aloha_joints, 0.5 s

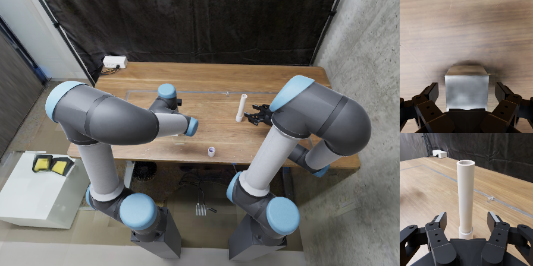R joints -218 -70 142 -178 -23 -73, 528 -204 130, 65 66 -38, 71 -70 0, 60. L joints -204 -75 126 -140 -90 -21, 472 191 28, -1 0 -100, -5 -100 0, 82. Camera -195 29 1016, 55 2 -84, 3 -100 0
[-3.557, -1.313, 2.195, -2.450, -1.571, -0.362, 0.96, -3.808, -1.220, 2.483, -3.110, -0.404, -1.269, 0.71]

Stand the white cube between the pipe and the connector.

[-3.558, -1.315, 2.198, -2.451, -1.571, -0.363, 0.49, -3.808, -1.228, 2.484, -3.103, -0.404, -1.269, 0.71]
